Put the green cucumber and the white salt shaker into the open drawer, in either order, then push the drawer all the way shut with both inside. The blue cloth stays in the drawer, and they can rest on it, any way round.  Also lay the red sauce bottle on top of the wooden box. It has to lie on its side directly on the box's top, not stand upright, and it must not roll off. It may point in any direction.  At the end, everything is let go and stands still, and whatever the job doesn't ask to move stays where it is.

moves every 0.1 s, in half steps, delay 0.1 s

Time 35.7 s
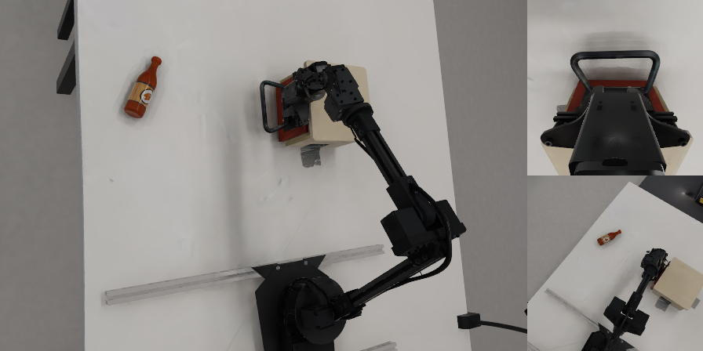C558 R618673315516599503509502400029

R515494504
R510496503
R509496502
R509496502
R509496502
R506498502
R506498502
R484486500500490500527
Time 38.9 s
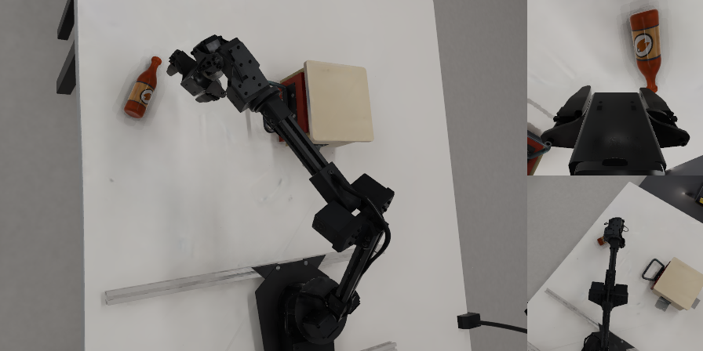C558 R568672316503600509584503446055

R452512473492488504500
R452510473492490506500
R456508471490490505500
R462506473492494504500
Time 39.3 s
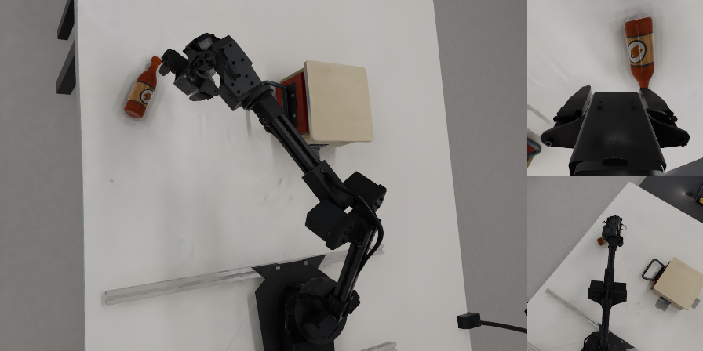C558 R566673316502600508586502449055

R465508473493496505500
R466508472495494503500
R466506472495494503500
R467506474493496505500
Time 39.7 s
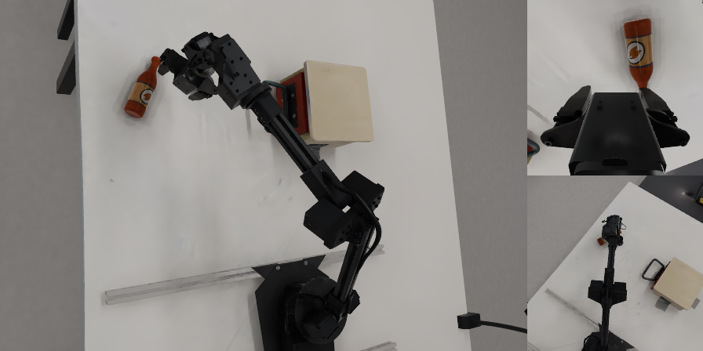C558 R565673316502600508587502450055

R474506478495496503500
R486504488
R495500496
hold
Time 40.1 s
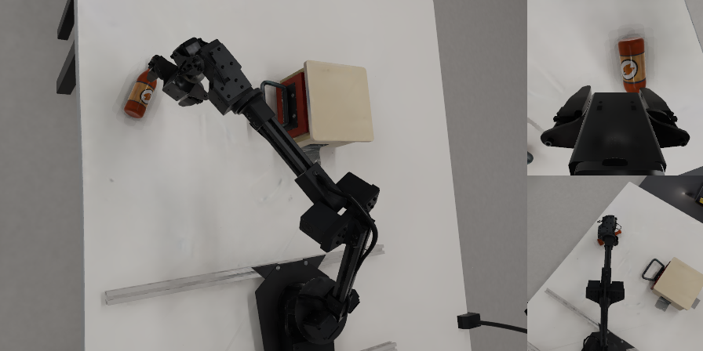C558 R561673313501600506588502453055

hold
R480508499497490500500
R460514498497480500500
R457530498499478502500
R464542493496478502500
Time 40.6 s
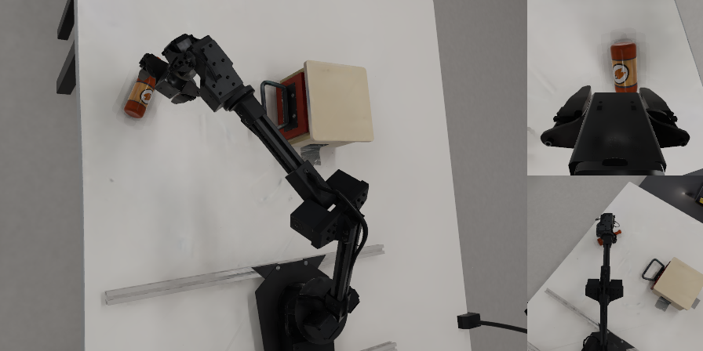C558 R557675313500600505591502459055

R483548496497488500500
R497550500
R502542501500500500492
R500530500500498500492
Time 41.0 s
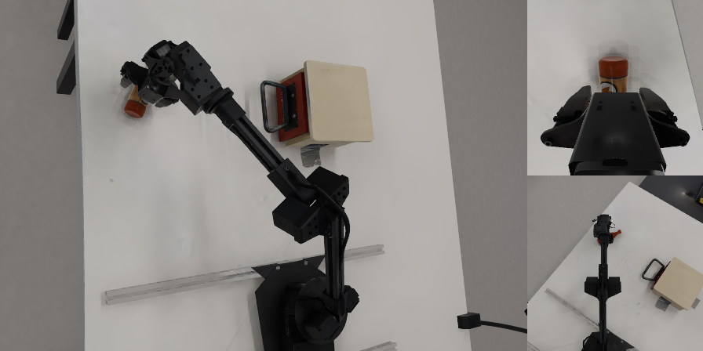C558 R553682313499600503594502465054

R501522498500498500467
R500510500502500501471
R502504501502500501483
R502504501500498500489
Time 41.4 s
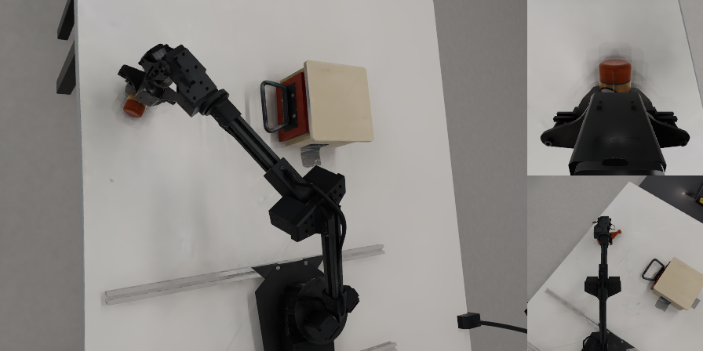C558 R553685313499600503594502465031

R502502501500500500489
R502502501502500501489
R500484503
R500466503
R500442503
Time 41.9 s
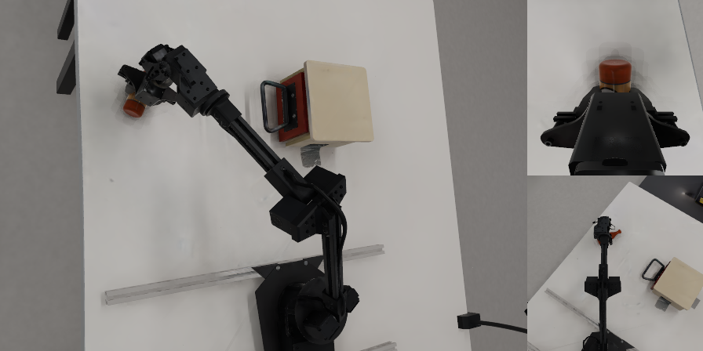C558 R553685313499600503594502465031

R500418503
R496438505
R497470503
R500490500
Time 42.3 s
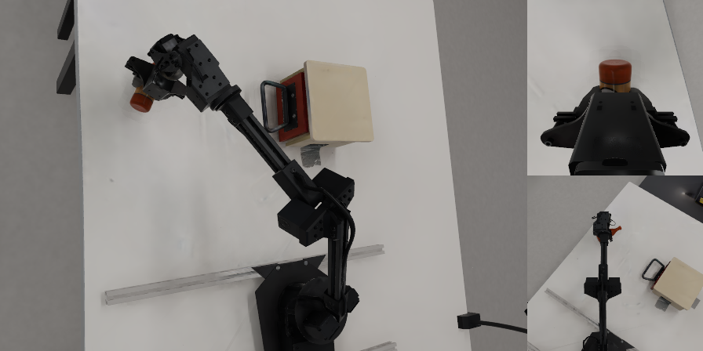C558 R554675313499600503594502465031

R500492500
R500496500
R500496500
R500496500
R500496500
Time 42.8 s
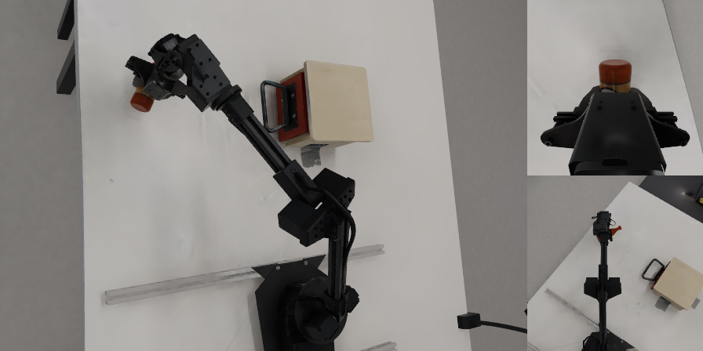C558 R554675312499600503594502465031

R499496502
hold
hold
hold
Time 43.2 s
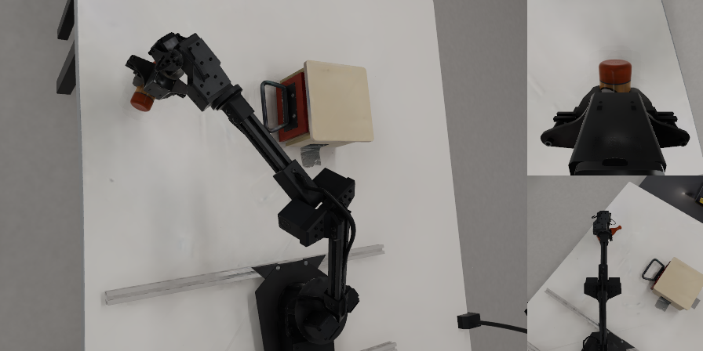C558 R554674313499600503594502465031

hold
R524496502500502500490
R550490503500504500490
R566480506500508500490
R573476512502512501490
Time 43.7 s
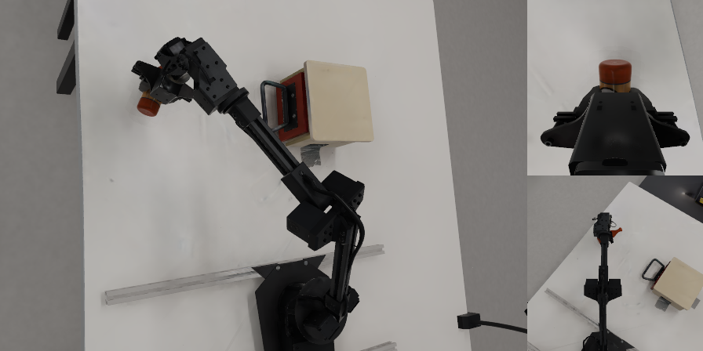C558 R558673311500600502594500466031

R576474512502512501490
R574476508502512501490
R570476507503512503490
R574478508503510503490
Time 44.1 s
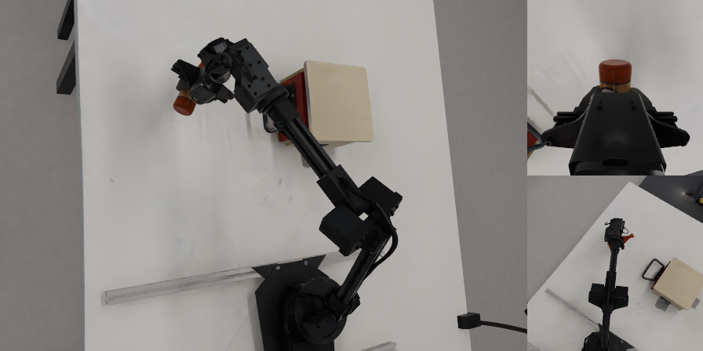C558 R571669312501600501592500460031

R574478508502510501490
R574478508502512501490
R573478507503512500490
R574478505503512500490
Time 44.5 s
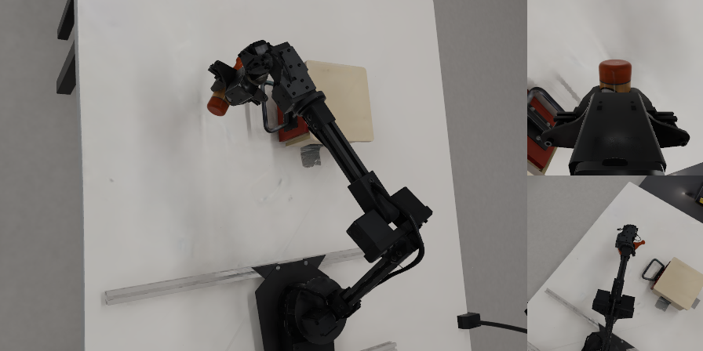C558 R584665313501600501590500456031

R576478507503512503490
R576480507503512503490
R577480505503512500490
R577480505503512500490
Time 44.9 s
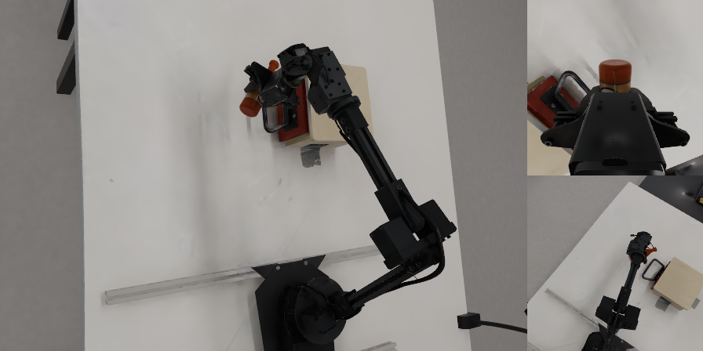C558 R597661313500600502587501451031

R576480504502512501490
R578480504500512500490
R577482502500512500490
R575480501500512500490
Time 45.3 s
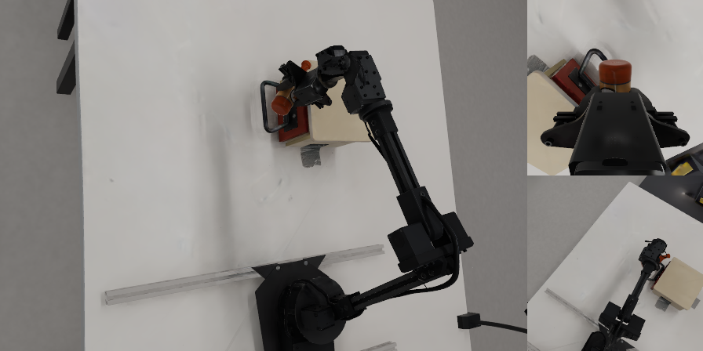C558 R611657315500600504584502446031

R575482501500512500490
R575482501500512500490
R578486501500512500490
R578488501500512500490
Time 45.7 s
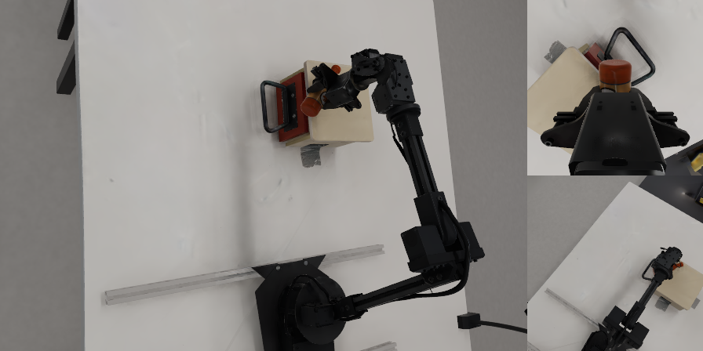C558 R624654315501600504582501442031

R551492499500510500490
R544500501500510500490
R544504503500506500490
R544506503500506500490
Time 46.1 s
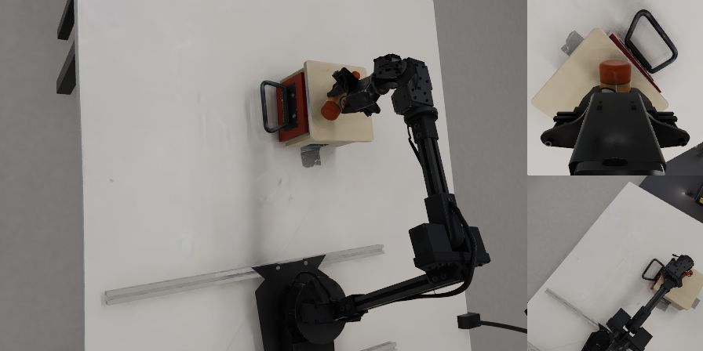C558 R633654314501600502579500439031

R533504502500506500490
R516514500
R510520501
R510524498500504500490
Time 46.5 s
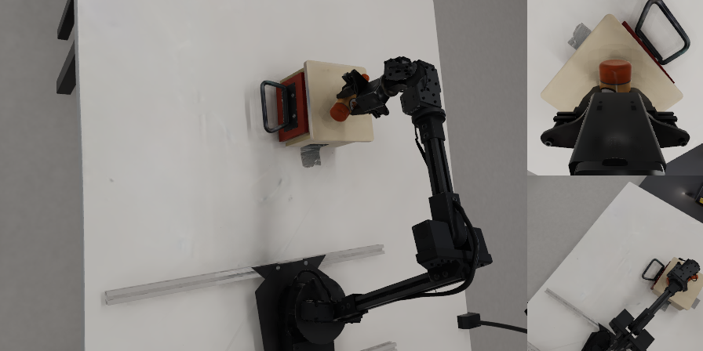C558 R638654314502600502578500437031

R509522502
R508522499
R508524496
R510522498
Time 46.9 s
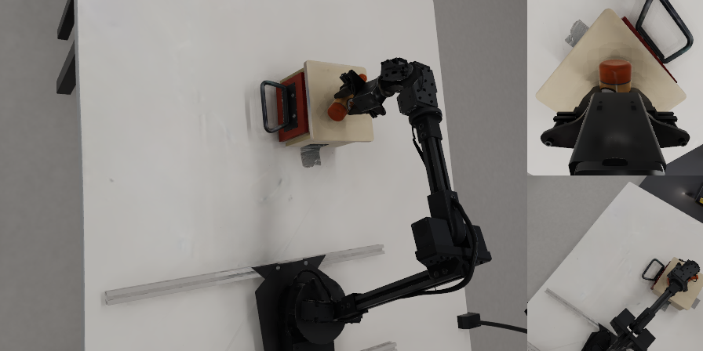C558 R639657315502600503578501437031

R510520498
R507514498
R505510497
R506508500
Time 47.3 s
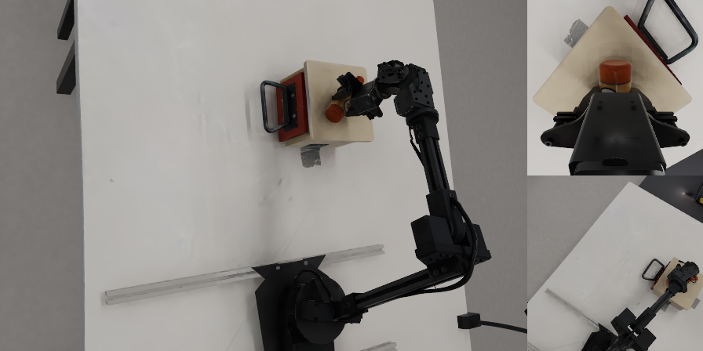C558 R639659315502600503577501436031

R507506498
R505508497
R505508497
R504506498
R504506498
R506504500
R503504500
R503504500
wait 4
R501502498500502500514
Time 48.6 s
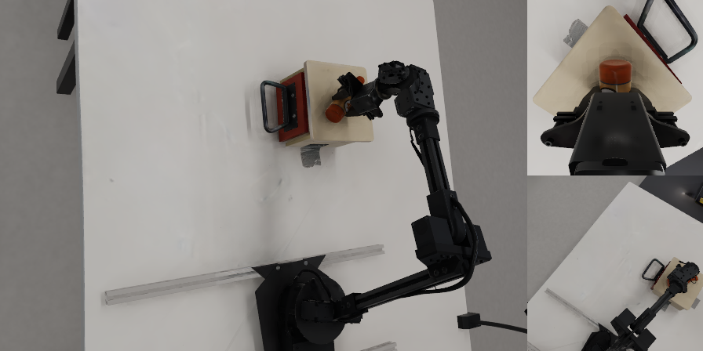C558 R639659315501600504577502436031

R500502500500502500514
R498500499499500502510
R495488503
R495488503
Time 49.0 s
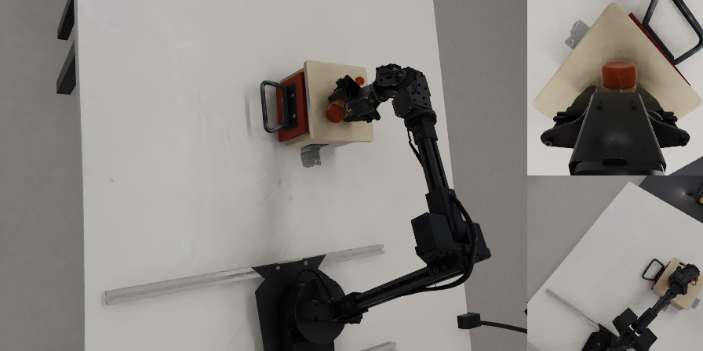C558 R640661314501600502576501435044

R496492502
R496472502501500498512
R499450502501500498512
R499420502502500501507
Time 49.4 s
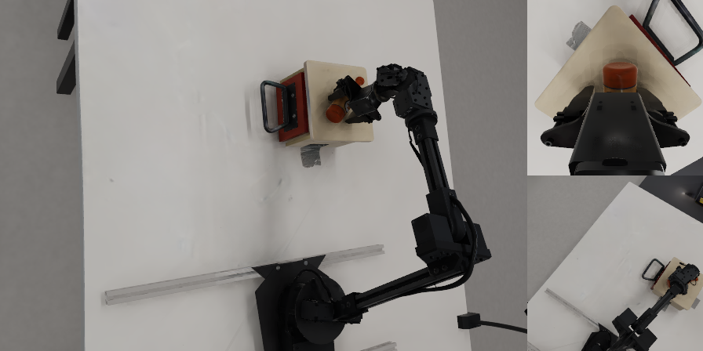C558 R640659314501600501576500435051

R497400503
R499432504
R500476503
R498494499
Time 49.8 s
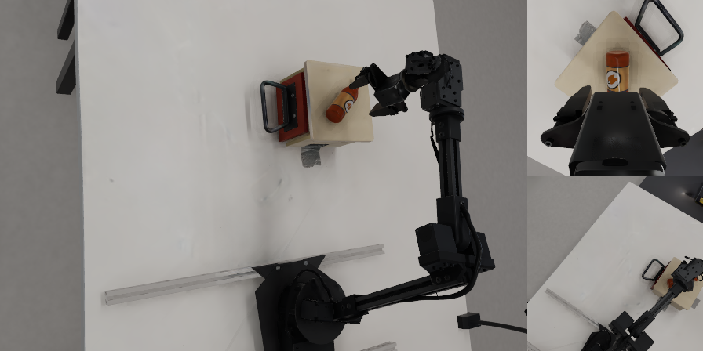C558 R640645314501600503576501435055

hold
hold
hold
hold
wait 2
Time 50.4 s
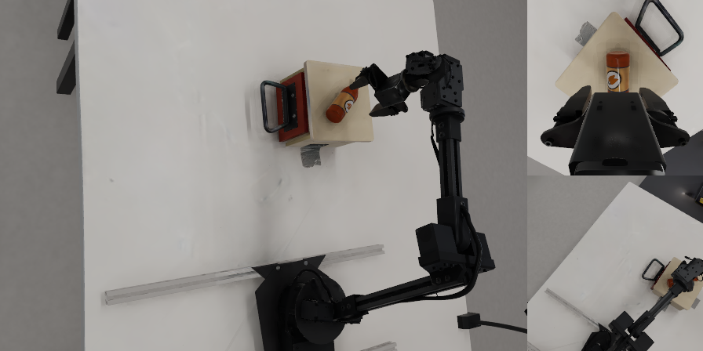C558 R640645314501600503576501435055

hold
hold
hold
hold
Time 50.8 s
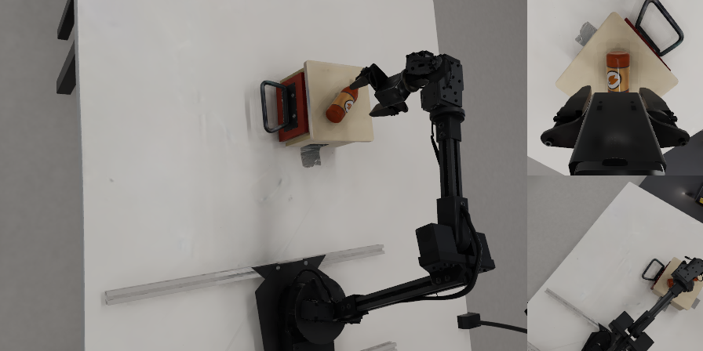C558 R640645314501600502576501435055

hold
hold
hold
hold
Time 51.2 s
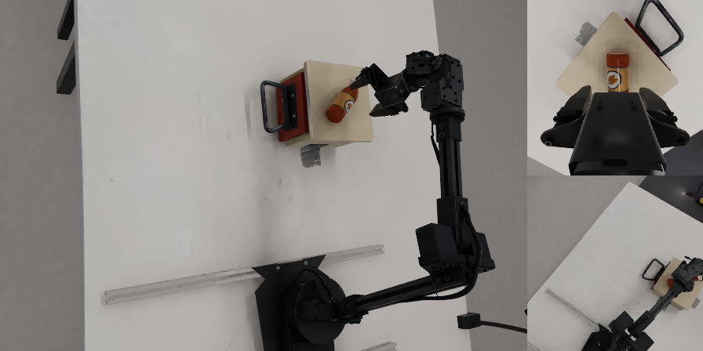C558 R640645314501600502576501435055

hold
hold
hold
hold
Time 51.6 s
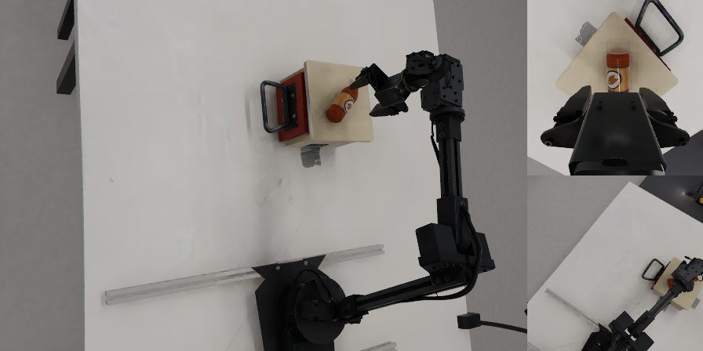C558 R640645314501600502576501435055

done
